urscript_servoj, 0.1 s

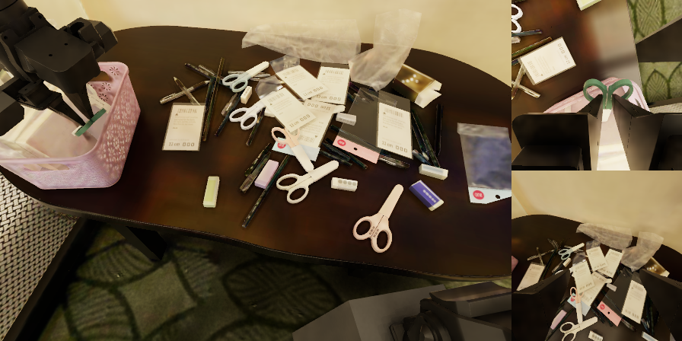R joints 1 70 73 -44 -1 -1, 352 -224 274, 76 2 -65, 3 -100 0, 85. L joints -6 107 96 -81 6 117, 339 172 137, -4 -10 -99, -83 55 -3, 9. Camera 29 -26 405, 56 -8 -83, -15 -99 0
servoj([0.0106, 1.2251, 1.2813, -0.7682, -0.0173, -0.0098]) # right
rq_move(3) # right
servoj([-0.1118, 1.8653, 1.6838, -1.4141, 0.1070, 2.0396]) # left
rq_move(230) # left

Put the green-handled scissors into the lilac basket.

servoj([-0.0550, 1.9396, 1.7522, -1.4632, 0.1933, 1.9603]) # left
rq_move(255) # left
